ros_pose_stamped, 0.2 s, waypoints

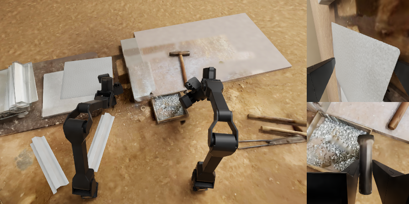R 408 -258 107, 42 26 -87, 52 -86 -1, 15. L 557 203 41, 82 18 -54, -53 -11 -84, 86. Camera -119 -40 925, 53 -2 -85, -6 -100 -1
right_pose: {position: {x: 0.4081, y: -0.2579, z: 0.1067}, orientation: {x: -0.931, y: -0.259, z: -0.247, w: 0.073}}
right_gripper: {position: 0.0148}
left_pose: {position: {x: 0.5567, y: 0.2029, z: 0.0409}, orientation: {x: -0.683, y: 0.553, z: -0.300, w: 0.372}}
left_gripper: {position: 0.0858}

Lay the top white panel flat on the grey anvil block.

right_pose: {position: {x: 0.4081, y: -0.2579, z: 0.1066}, orientation: {x: -0.931, y: -0.259, z: -0.247, w: 0.073}}
right_gripper: {position: 0.0000}
left_pose: {position: {x: 0.5678, y: 0.2050, z: 0.0360}, orientation: {x: -0.682, y: 0.556, z: -0.300, w: 0.369}}
left_gripper: {position: 0.0860}
